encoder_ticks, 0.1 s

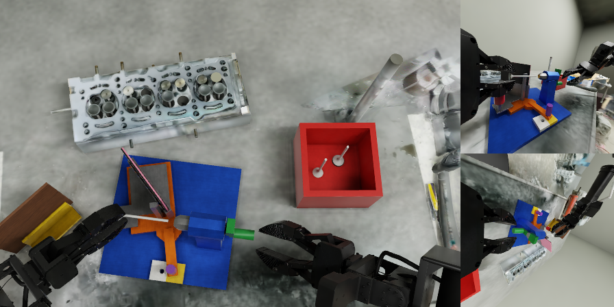R joints 8 -84 36 -149 -14 14 -1, 278 -60 114, 44 76 -48, 86 -20 47, 33. L joints -152 143 -158 -110 -38 -56 -17, 345 204 129, 58 -79 -20, -25 5 -97, 22. Camera 156 16 993, 32 -3 -95, -9 -100 0
2134,1094,2460,347,1886,2202,2039,33,324,3679,249,801,1612,1408,1855,22

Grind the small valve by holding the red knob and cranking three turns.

2135,1096,2462,347,1888,2202,2040,34,325,3679,247,798,1613,1410,1852,0
